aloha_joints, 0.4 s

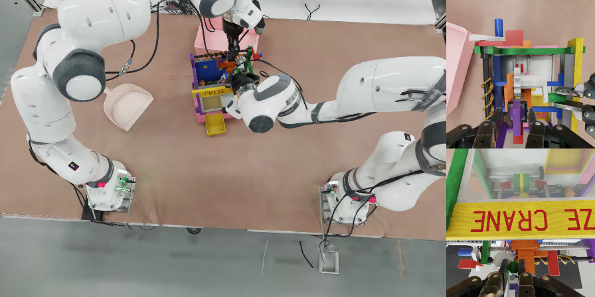R joints 77 -1 -13 -132 -89 136 -58, 377 -22 302, 85 18 -49, -22 98 -1, 14. L joints -36 25 -20 -78 9 103 23, 444 6 340, 1 0 -100, -97 -23 -1, 32. Camera -207 10 1090, 32 1 -95, 5 -100 1
[-0.631, 0.431, -0.344, -1.365, 0.157, 1.790, 0.401, 0.38, 1.349, -0.009, -0.225, -2.300, -1.559, 2.368, -1.005, 0.16]

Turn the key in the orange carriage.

[-0.627, 0.431, -0.348, -1.363, 0.159, 1.786, 0.409, 0.00, 1.350, -0.010, -0.226, -2.305, -1.555, 2.368, -1.006, 0.00]
